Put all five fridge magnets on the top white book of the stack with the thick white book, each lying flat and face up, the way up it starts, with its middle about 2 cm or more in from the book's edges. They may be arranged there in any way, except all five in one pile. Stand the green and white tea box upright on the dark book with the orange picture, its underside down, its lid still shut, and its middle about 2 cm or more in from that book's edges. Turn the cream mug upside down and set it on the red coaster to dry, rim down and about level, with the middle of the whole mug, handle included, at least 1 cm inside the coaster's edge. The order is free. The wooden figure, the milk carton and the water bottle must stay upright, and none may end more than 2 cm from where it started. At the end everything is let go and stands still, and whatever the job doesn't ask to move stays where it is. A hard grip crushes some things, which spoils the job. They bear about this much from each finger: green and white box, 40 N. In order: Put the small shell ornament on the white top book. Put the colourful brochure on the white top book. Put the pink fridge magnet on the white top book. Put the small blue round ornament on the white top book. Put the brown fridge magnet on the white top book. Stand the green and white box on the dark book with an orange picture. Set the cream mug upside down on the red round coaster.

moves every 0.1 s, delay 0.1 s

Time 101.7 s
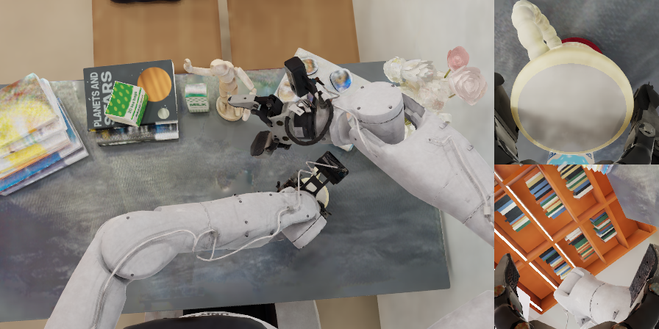C581 R497703301409541511531582452115e603655237 L542780274523595522571499429109e457685245

L501508501e501515495
L501508501e500516495
L501506499
L499503501
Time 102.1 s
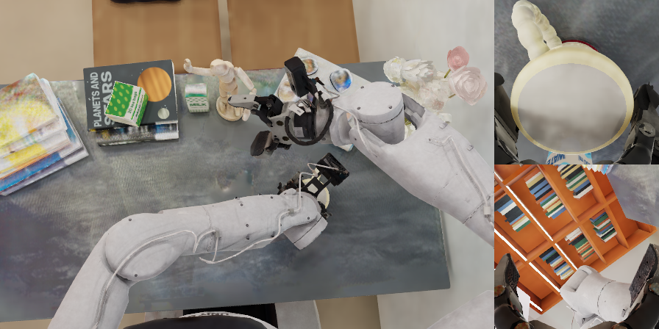C581 R497703301409541511531582452115e603655237 L543783273523595522571499429109e457689244

hold
hold
hold
L500500501500499501514
L500500501500499501512
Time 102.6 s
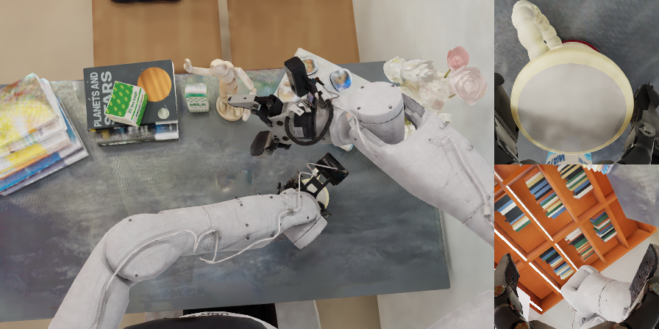C581 R497703301409541511531582452115e603655237 L542783274523595522571499430110e457689244

L500500501500500500511
hold
hold
hold
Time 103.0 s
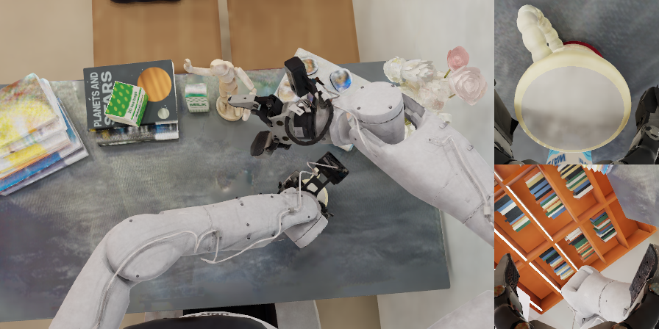C581 R497703301409541511531582452115e603655237 L543783274523595522571499430120e457689244

hold
L499492498
L498484497
L497474497501501500500
L496468497
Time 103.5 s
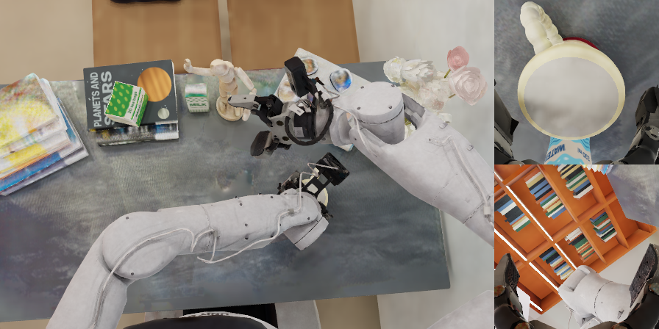C581 R497703301409541511531582452115e603655237 L542778273522595523571500430120e455686246

L497460496503503498500e478486511
L498454495505506496500e474486512
L504456493506508493500
L509459494507510492500
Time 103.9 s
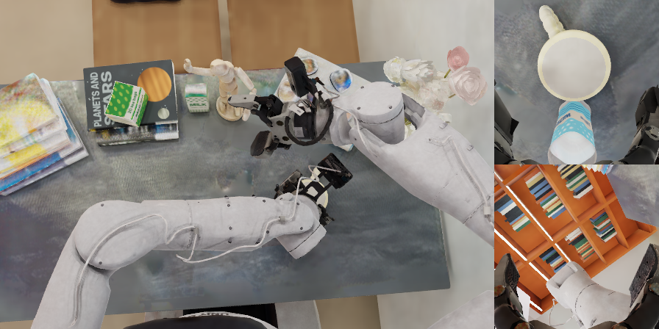C581 R497703301409541511531582452115e603655237 L541761271529592527566501425120e448680250

L512469494505509492500
L515476493503507492500
L510487495501503495500
L503495498e497504500
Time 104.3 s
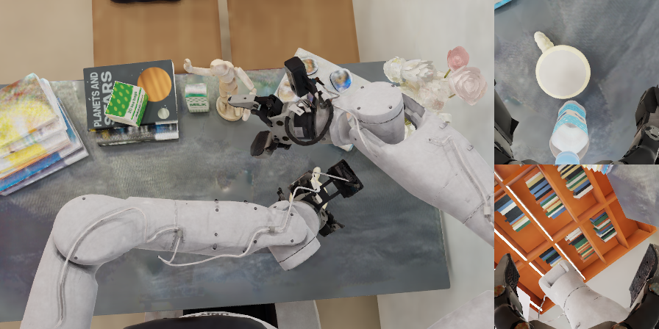C581 R497703301409541511531582452115e603655237 L546752268540587528559499419120e444677251

hold
hold
hold
hold
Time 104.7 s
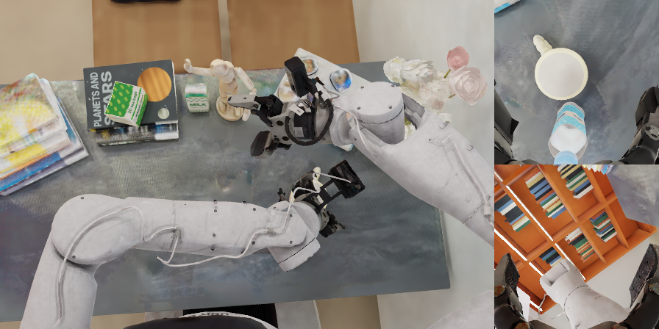C581 R497703301409541511531582452115e603655237 L546751269540587528559499419120e443678251

hold
hold
hold
hold
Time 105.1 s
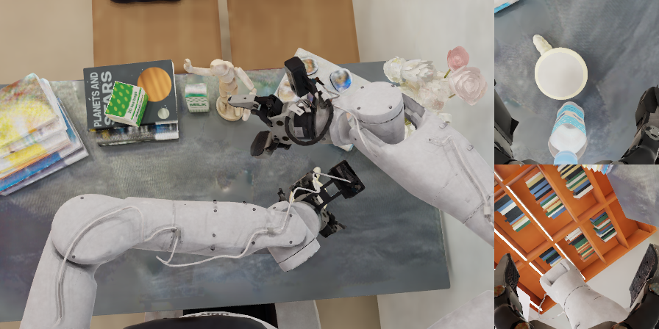C581 R497703301409541511531582452115e603655237 L546751269540587528559499419120e443678251

hold
hold
hold
hold
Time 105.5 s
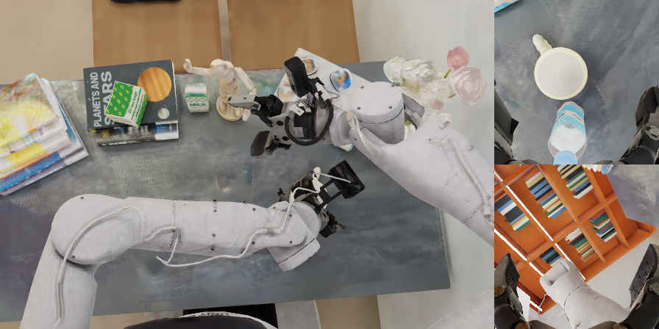C581 R497703301409541511531582452115e603655237 L546751269540587528559499419120e443678251

hold
hold
hold
hold
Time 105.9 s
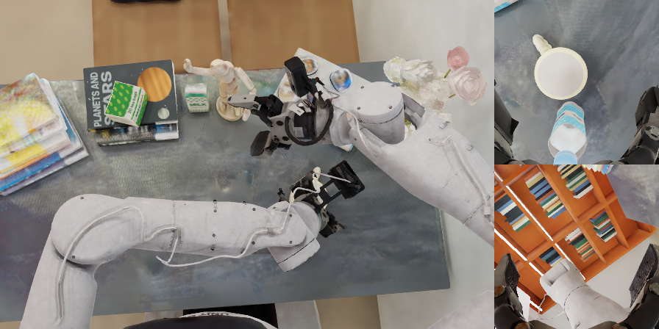C581 R497703301409541511531582452115e603655237 L546751269540587528559499419120e443678251

done
